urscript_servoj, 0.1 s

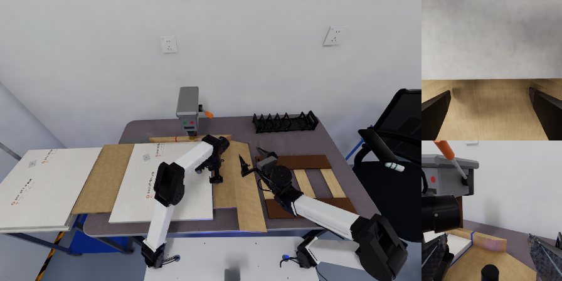R joints 34 71 33 40 7 -2, 351 -94 253, 89 45 2, 45 -89 1, 87. L joints -35 124 110 -73 2 -127, 349 48 76, -2 -6 -100, 100 4 -2, 87. Camera -119 55 863, 67 2 -75, 0 -100 -3
servoj([0.5851, 1.2396, 0.5784, 0.7005, 0.1202, -0.0371]) # right
rq_move(2) # right
servoj([-0.6102, 2.1631, 1.9129, -1.2801, 0.0372, -2.2226]) # left
rq_move(2) # left

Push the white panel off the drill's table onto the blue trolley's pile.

servoj([0.5795, 1.2215, 0.5806, 0.7086, 0.1142, -0.0314]) # right
rq_move(1) # right
servoj([-0.5368, 2.0800, 1.7904, -1.2350, 0.0474, -2.1520]) # left
rq_move(0) # left
